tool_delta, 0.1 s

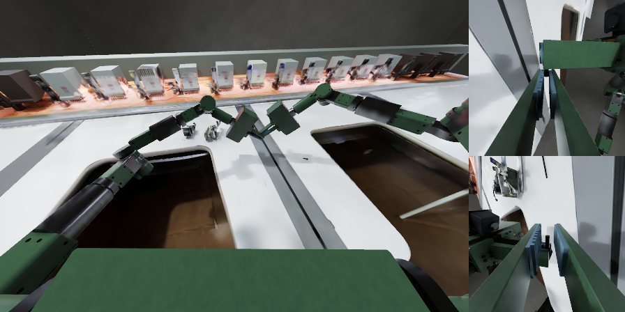R 144 391 535, -69 73 3, 73 69 -2, 16. L 130 392 507, 87 50 -4, 50 -87 -2, 7. Base. Head 0 46. Camera 1283, 0 72 69, 100 0 0

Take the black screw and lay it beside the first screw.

R500500501500500501484 L500499500500500500493 B500500500 E500499
